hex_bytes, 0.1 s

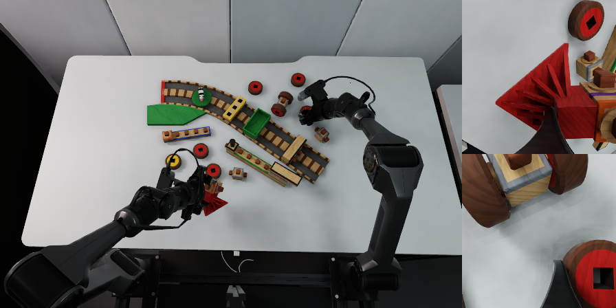R 262 936 525, -28 87 41, 83 0 56, 51. L -66 825 217, 45 85 27, 32 -44 84, 58. Camera 954, 0 93 37, 100 0 0

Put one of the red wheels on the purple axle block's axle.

86D81475F79481A74CA51800800800800800800948
